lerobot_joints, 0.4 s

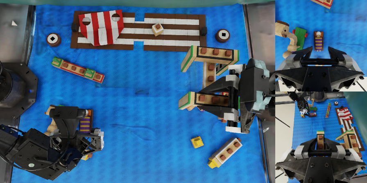R joints 28 -33 49 -41 40 57, -58 -161 205, 10 73 -67, 99 -12 1, 31. L joints -38 11 27 20 66 -139, -140 180 42, 38 -3 -93, 1 -100 3, 62. Camera -138 9 678, 20 0 -98, 1 -100 0
{"right_j1.pos": 27.6, "right_j2.pos": -33.4, "right_j3.pos": 49.1, "right_j4.pos": -40.6, "right_j5.pos": 40.1, "right_j6.pos": 57.3, "right_grip.pos": 50, "left_j1.pos": -38.0, "left_j2.pos": 11.5, "left_j3.pos": 27.0, "left_j4.pos": 20.0, "left_j5.pos": 65.7, "left_j6.pos": -139.5, "left_grip.pos": 99}

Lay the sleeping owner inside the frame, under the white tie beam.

{"right_j1.pos": 27.6, "right_j2.pos": -33.4, "right_j3.pos": 49.1, "right_j4.pos": -40.6, "right_j5.pos": 40.1, "right_j6.pos": 57.3, "right_grip.pos": 0, "left_j1.pos": -37.1, "left_j2.pos": 14.0, "left_j3.pos": 29.6, "left_j4.pos": 21.5, "left_j5.pos": 63.8, "left_j6.pos": -140.5, "left_grip.pos": 100}
